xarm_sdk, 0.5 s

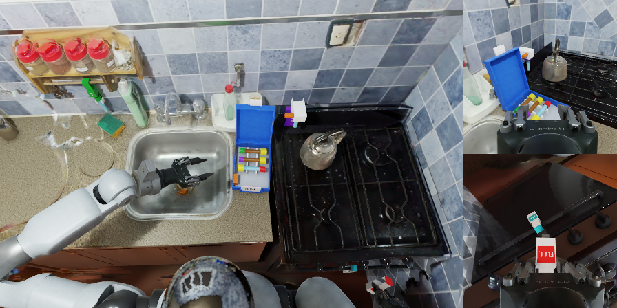R 50 -512 8, 58 0 -82, 42 86 30, 34. L 420 41 224, 39 -80 -46, -90 -44 0, 52. Camera 21 -42 1143, 43 1 -90, -3 -100 -2
right.set_servo_cartesian([49.6, -512.3, 8.2, 160.1, 29.9, 143.7])
right.set_gripper_position(283)
left.set_servo_cartesian([419.6, 40.9, 223.6, -179.8, -62.5, -64.0])
left.set_gripper_position(430)

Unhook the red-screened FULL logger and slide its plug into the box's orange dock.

right.set_servo_cartesian([71.9, -519.8, 51.2, 158.8, 20.9, 136.6])
right.set_gripper_position(0)
left.set_servo_cartesian([401.1, 103.8, 207.7, -180.1, -61.1, -62.8])
left.set_gripper_position(431)
